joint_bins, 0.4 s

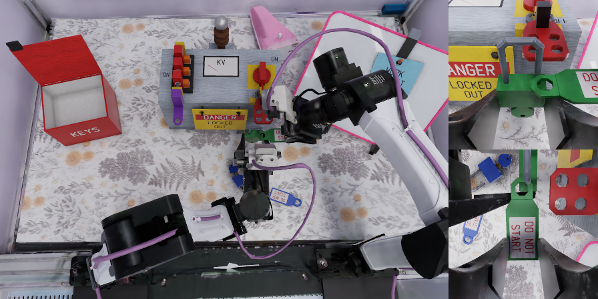R joints 19 92 84 -66 -36 -65, 287 -126 191, 1 63 -78, 100 -2 0, 33. L joints -72 117 53 73 -70 8, 291 -53 152, 100 -3 5, -3 -100 0, 42. Camera 22 27 893, 31 -1 -95, -3 -100 0

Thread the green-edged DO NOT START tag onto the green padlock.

129 129 129 128 128 129 65 128 128 128 128 128 128 88
